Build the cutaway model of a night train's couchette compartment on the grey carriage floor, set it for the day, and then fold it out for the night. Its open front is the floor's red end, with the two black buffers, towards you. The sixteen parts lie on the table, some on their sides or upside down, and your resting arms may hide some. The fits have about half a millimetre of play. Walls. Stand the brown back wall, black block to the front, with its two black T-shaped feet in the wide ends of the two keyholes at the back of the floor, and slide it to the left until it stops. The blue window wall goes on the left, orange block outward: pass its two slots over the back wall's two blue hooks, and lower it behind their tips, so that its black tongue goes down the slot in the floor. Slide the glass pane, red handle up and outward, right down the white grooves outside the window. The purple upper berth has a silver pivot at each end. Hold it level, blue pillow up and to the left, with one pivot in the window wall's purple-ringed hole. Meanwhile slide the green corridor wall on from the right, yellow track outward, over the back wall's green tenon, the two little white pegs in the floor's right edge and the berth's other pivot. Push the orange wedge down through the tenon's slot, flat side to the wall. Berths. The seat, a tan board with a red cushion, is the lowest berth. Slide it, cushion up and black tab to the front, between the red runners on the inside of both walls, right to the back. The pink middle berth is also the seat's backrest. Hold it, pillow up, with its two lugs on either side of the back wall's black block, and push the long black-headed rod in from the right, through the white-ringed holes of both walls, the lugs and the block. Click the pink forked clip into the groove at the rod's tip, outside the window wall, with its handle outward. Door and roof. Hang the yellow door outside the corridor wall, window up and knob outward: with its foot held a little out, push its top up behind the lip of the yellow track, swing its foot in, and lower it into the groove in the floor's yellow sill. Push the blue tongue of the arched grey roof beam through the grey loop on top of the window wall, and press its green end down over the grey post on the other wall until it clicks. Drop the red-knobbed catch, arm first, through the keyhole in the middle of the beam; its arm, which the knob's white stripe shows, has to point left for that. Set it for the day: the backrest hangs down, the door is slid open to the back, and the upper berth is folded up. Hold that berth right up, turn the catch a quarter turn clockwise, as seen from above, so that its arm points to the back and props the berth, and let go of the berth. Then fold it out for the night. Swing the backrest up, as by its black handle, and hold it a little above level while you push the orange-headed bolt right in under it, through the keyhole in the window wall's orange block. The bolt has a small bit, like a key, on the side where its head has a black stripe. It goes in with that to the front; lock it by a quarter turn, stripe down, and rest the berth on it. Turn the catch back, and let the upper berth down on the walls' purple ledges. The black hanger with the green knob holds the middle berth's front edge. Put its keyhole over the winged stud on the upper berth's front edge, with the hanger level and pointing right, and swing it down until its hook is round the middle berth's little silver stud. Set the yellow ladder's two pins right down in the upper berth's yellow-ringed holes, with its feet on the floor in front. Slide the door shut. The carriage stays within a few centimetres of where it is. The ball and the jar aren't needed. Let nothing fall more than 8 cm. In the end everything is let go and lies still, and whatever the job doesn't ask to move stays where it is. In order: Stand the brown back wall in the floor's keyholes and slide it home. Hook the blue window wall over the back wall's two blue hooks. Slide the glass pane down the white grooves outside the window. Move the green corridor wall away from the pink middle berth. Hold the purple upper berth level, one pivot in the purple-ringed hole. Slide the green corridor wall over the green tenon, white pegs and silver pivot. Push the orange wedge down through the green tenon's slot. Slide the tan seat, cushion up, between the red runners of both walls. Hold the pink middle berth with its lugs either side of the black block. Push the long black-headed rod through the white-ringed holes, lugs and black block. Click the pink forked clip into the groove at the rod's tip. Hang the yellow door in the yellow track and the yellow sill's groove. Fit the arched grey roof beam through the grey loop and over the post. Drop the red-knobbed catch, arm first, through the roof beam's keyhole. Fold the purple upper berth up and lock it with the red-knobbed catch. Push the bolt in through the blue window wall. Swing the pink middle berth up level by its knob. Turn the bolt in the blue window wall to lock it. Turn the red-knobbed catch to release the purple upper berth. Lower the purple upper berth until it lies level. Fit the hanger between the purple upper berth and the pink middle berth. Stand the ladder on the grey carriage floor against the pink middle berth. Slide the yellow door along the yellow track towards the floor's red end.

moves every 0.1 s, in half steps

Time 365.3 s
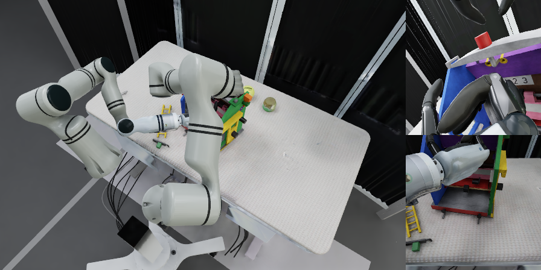C556 R518666417476562575595502530028e506591347 L499685417516498599588546486096e414649417

R559490474499496506500 L491504493499506510500
R561490478499498506500 L490504501501510514500
R564494478497496508500 L489502509500514518500
R573496475497496508500 L486500515500514518500
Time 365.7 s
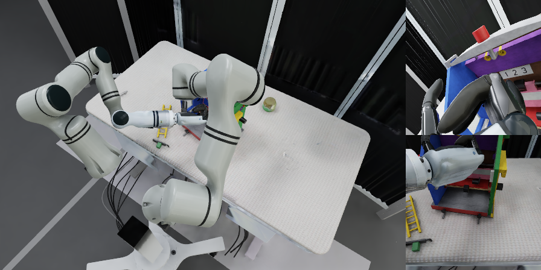C556 R530664412470562572594506533028e518586339 L497686417524501597581554479096e411640420

R548496483 L493498511501508512500
R548496483500498504500 L491502511503510514460
R556498480497494506500 L489504509502514516460
R573496473497496508500 L486502515506514519462
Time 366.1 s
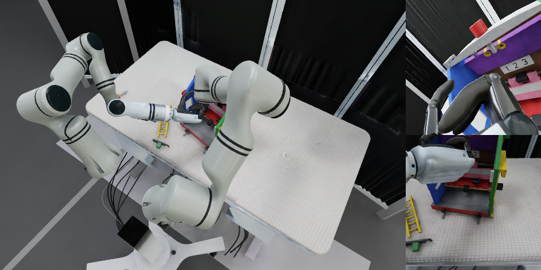C556 R541664408466563570593510536028e528584330 L495687419532503595573563473052e408629423

R548496483499498506500 L491500509505510513481
R548496483500498504500 L489502507505510513495
R556498480497494506500 L487506505506514517500
R573494473497496508500 L485506509510516519500
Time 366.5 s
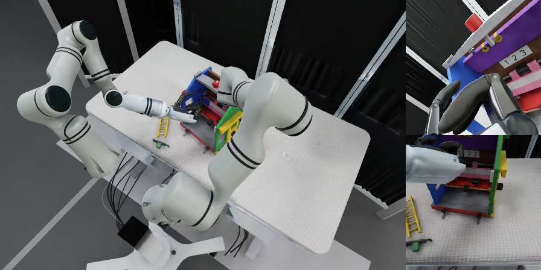C556 R552663403461563567591514539028e534583320 L493688420540503592563572470036e406619423

R548496483 L491502507507510513500e484468498
R548496485501500506500 L489502505507510513500e484472496
R556496480499496506500 L486504503507512515500
R575492473499498506500 L483504504508514517500
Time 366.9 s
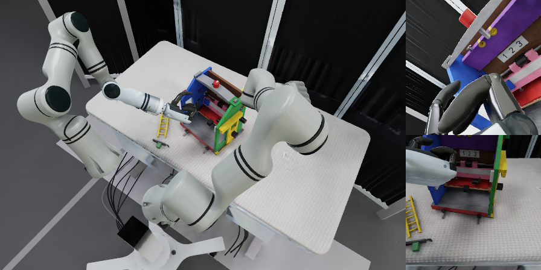C556 R564663399457563565589517542028e538582311 L490689420547504588553579468036e403612422

R548496483 L490502503507510511500
R548496483499500506500 L488504503509512513500
R556496480497494508500 L482508500510518519500
R561494478499500508500e517510470 L483506504510516519500
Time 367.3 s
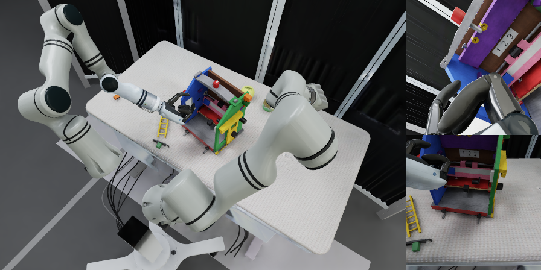C556 R575662395453563562587521544028e540582306 L487691419556505583540586468036e402605420

R535496487501502506500e514510481 L481506504512516521500
R523496492 L476510502512522525500
R515496495 L466514501513524527500
R506496499 L462514502513522527500
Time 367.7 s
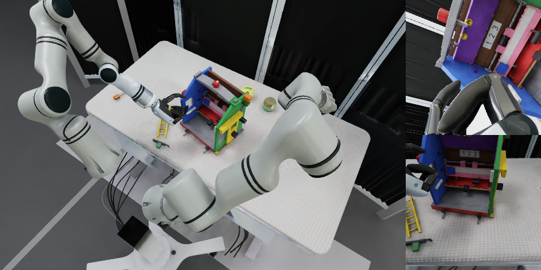C556 R579662394452562562587523544028e542584303 L480694418568511573516594470036e397598417

L452520501511520531500
L445522505511520531500
L440522514513518531500
L437520524513518529500
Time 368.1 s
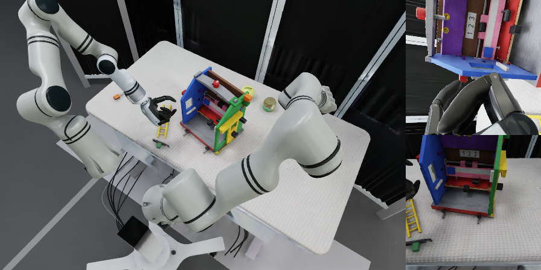C556 R579662394452562562587523544028e542584303 L470699419574520564493597477036e392596416

L438518534515516530500
L438520540517512532500e509476489
L463510526512510519500
L461510526512510519500
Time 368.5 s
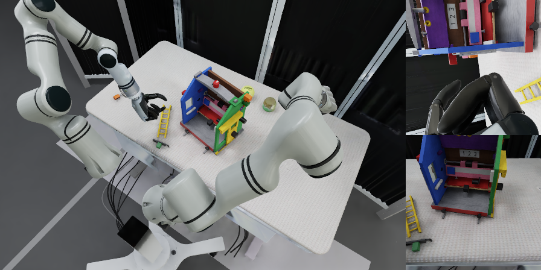C556 R579662394452562562587523544028e542584303 L459702424576528559474596488036e392594415

L448516533514512525500
L461510528512510519500
L461510528512510519500
L448516533516514526500
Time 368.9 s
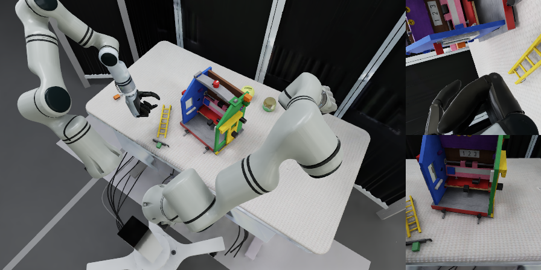C556 R579662394452562562587523544028e542584303 L450705430576535555459591499036e394592414

L459512526512510519500
L461512524510510519500
L451516531514514525500
L461512524512510519500e524494498
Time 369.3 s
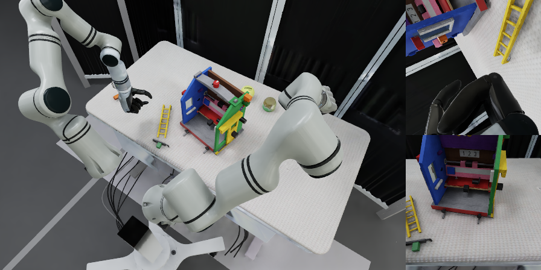C556 R579662394452562562587523544028e542584303 L441708435574542552446583511036e397591414

L461512524512510519500e528496499
L451516529514514525500
L462512522510510519500
L464514522512512519500
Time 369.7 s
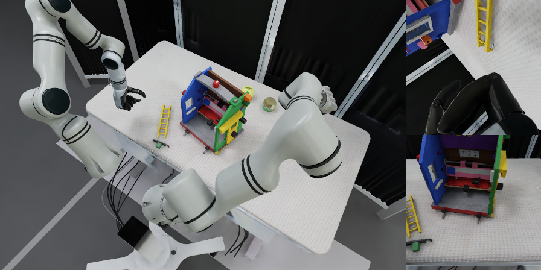C556 R579662394452562562587523544028e542584303 L433711440572548550436574522036e402592414

L451518531516516526500
L460514520510512519500
L462512522510510519500
L451516531514514525500
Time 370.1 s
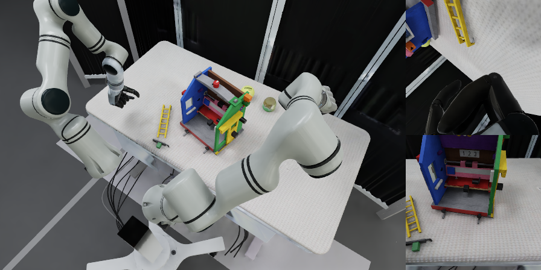C556 R579662394452562562587523544028e542584303 L424714445568555548428561534036e406595416

L461512524510510519500
L462514522512510519500
L451518531516514526500
L462514520510512521500
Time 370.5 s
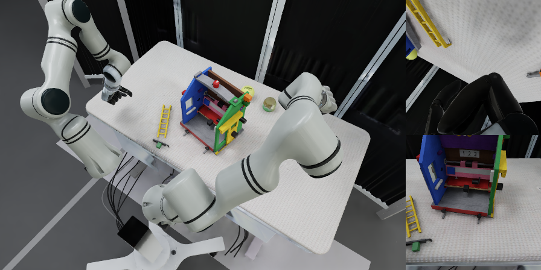C556 R579662394452562562587523544028e542584303 L415718449563561547423546544036e411600418

L461512524510512519500
L449516531516516526500
L459512524512510521500
L462514520510512521500
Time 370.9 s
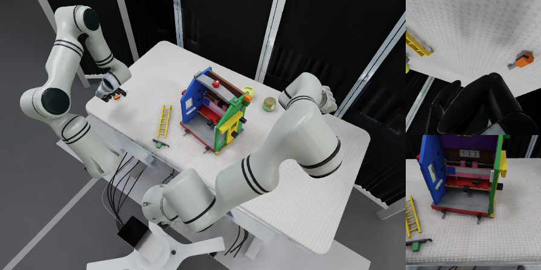C556 R579662394452562562587523544028e542584303 L406720454558566547422530554036e414607419

L451516531516514526500
L460514522510510519500
L466514519508510517500
L463514526512512519500
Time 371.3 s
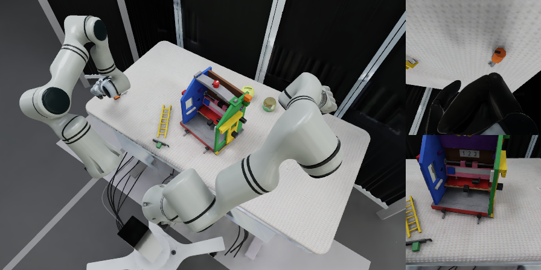C556 R579662394452562562587523544028e542584303 L398723459552570548423514562036e417615421

L462514522512510519500
L479508512507506511500
L487510511503504506500
L489514513505504507500
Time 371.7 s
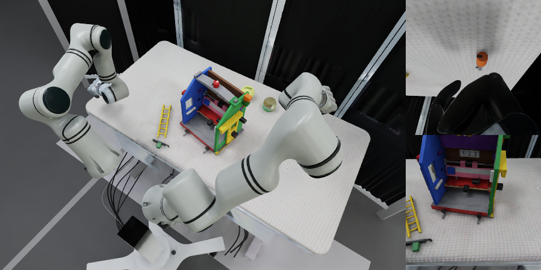C556 R579662394452562562587523544028e542584303 L393726462549572549425505566036e418622421

L487516513505504509500
L489514509503502506500
L493510509504502504500
L495504508
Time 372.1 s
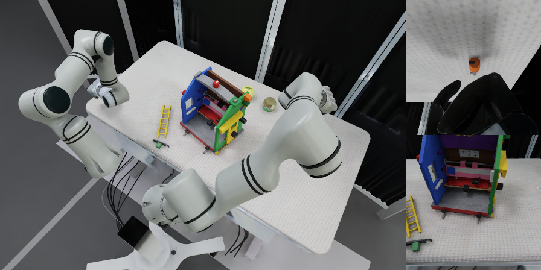C556 R579662394452562562587523544029e542584303 L391729463547573549427501568036e418627421

L499506506
L499508506
L502512504
L502510504
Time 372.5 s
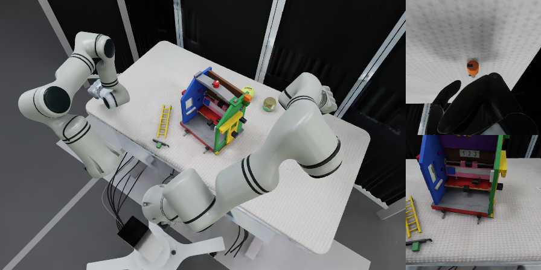C556 R579662394452562562587523544029e542584303 L391731464547573550427500568036e418629421

L502504502
hold
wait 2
L502512504
L503524506
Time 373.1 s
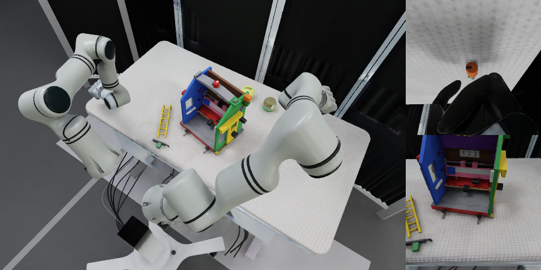C556 R579662394452562562587523544029e542584303 L391732465546573550427500568036e418631421

L506528505
L504518500
L504514500
L504514502
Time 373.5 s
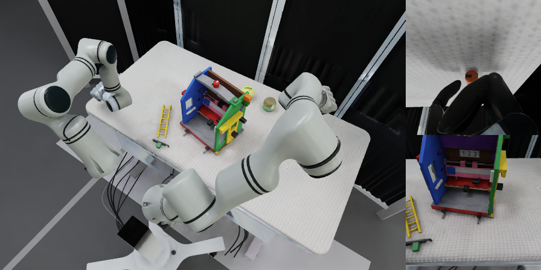C556 R579662394452562562587523544029e542584303 L392736465546573550427500568036e419635420

L504516502
L504516502
L504516502502500500500
L504514502
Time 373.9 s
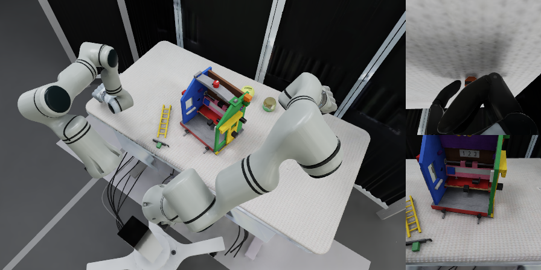C556 R579662394452562562587523544029e542584303 L393739466546573550427500568036e419637419

L502508500
hold
L500500500500500500464
L500500500500500500464
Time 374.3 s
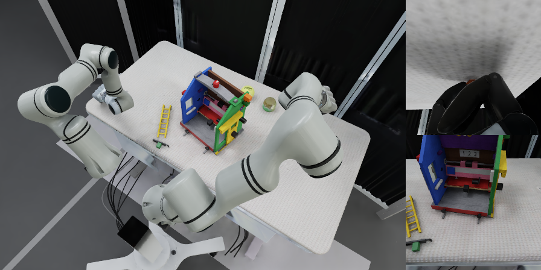C556 R579662394452562562587523544029e542584303 L393740466546573550427499568018e419638419

L500498500500500500487
L502498500500500500487
L500500500500500500487
L500500502
L500500502
L500500500
hold
R496500504500494496510 L500490500
R491500505501490492510 L500480500
R483502510502482484506 L505462507498502500490
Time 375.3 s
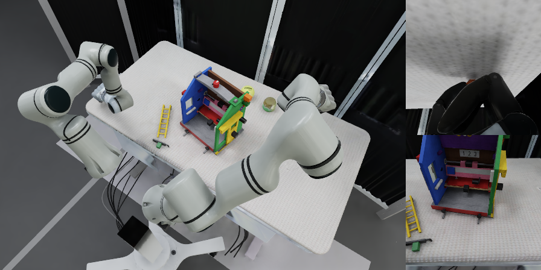C556 R578661395452563561586519548034e542584303 L393737465546574550427500568018e419635420

R479502514500478476500 L511448511496504500490
R474502516501472472500 L528450525488512497490
R472502515501470470500 L543458534478518496490
R475504514501472470500 L552462543476520496490
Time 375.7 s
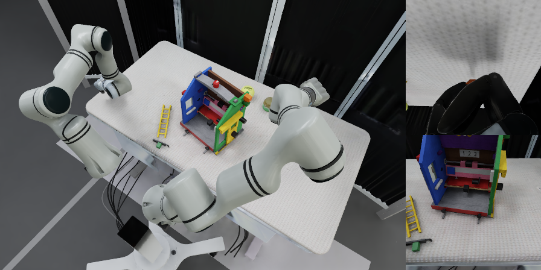C556 R572661398454571554577502563034e543585302 L399729470551579535435509575018e418621421

R474502516501472470500 L554464546475520493490
R485502511500482480500 L535476532484512494490
R483502512500482482500 L542478522487512491490
R477502514502476476500 L557484510477522492490
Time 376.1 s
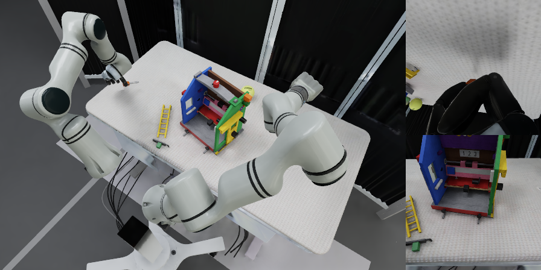C556 R568661402459578547564488576035e546588302 L410725474558581510448526582018e416611420

R481502510502484482500 L545482517487514493490
R485502509502486482500 L544484504491512489490
R479500514502478478500 L556488487483520490490
R479502512500482484500 L551488495487516491490
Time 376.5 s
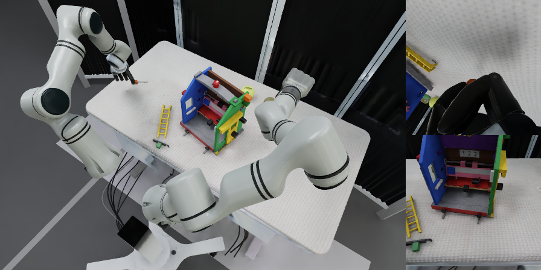C556 R565661403463582544554480582035e548591302 L418722474562578497459536584018e415606419

R481502510502482482500 L555486497491514487490e488484497
R477502514502478476500 L558484488487522487490
R481504510502482482500 L551486493491516487490
R481500512502482482500 L551484495493514487490
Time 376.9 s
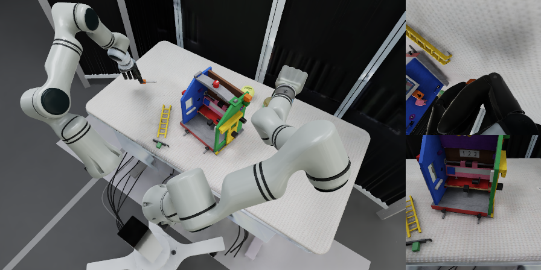C556 R561661406469586541540473587035e550594302 L428720472566573483473544586018e413603419

R477500514502478476500 L560482488491524487490
R479502512502482482500 L551482495495514485490
R477502508502484482500 L549482495497516486490
R469500509503480474500 L557480490497528486490
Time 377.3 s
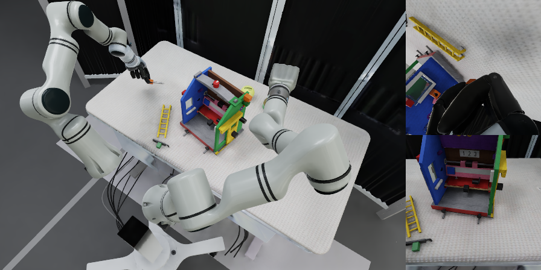C556 R557660408478589539523466591035e551597303 L439717469567567468492549587018e410602419

R475502506504486482500 L547482497499516486490
R472504503504488480500 L544480498501516486490
R464502502505484470500 L553478491504528484490
R449502503507478467500 L567472495506530479490
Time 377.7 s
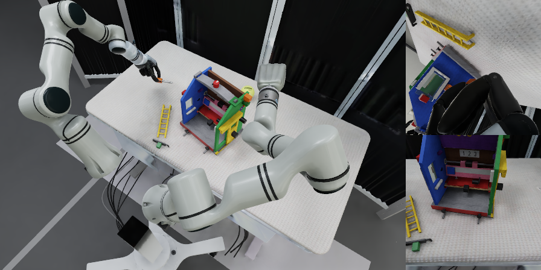C556 R550660409490591540506460592035e553601304 L449713468566561457513548587018e404603420

R453500503509480467500 L560474498508532481490
R454502501507480469500 L556474500512530481490
R454500501507480469500 L552474501512526481490
R454502501507480467500 L544482498518532486490
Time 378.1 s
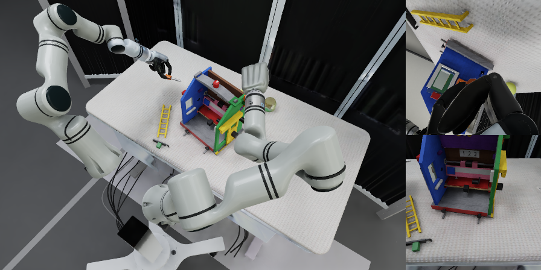C556 R541660409509589545480457588035e555606308 L461707468561558447541534584018e396608421

R452502501507480467500 L540484500518530484490
R450502501509480469500 L532490499522528484490
R449502503509480469500 L528494499523528486490
R442516498509482467500 L520508496523524486490
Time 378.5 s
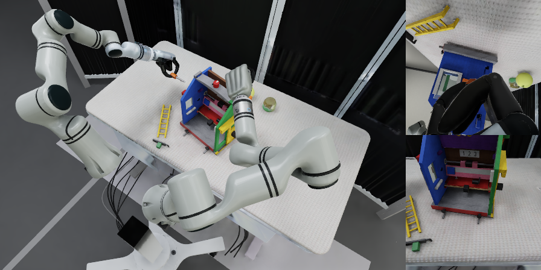C556 R531661410525581553458460581035e555614312 L467706468554564445562514577018e392613421

R436526496511484467500 L513520495525522486490
R433538491511488475500 L507526489519514490490
R437540490512492479500 L508524483515510493490
R443540490512494483500 L508520481509508493490
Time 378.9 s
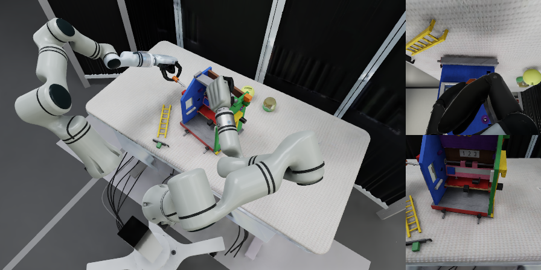C556 R520668408534572560447462576035e555626319 L468710466553567448569502573018e390619422

R446546495508494483500 L514516477504504496490
R448550497508494481500 L521510474
R454546497506496482500 L525504472498500496490
R467552507500498482500 L518502482e504506500
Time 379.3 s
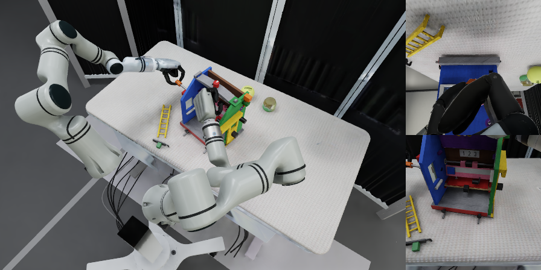C556 R511678408542564564440467573035e551641325 L471712462553568449570499571018e391621422

R478560520494502479500 L512504485
R482560522492502479500 L511500487
R486564519492504481500 L509500491
R494570516492506479500 L502502496
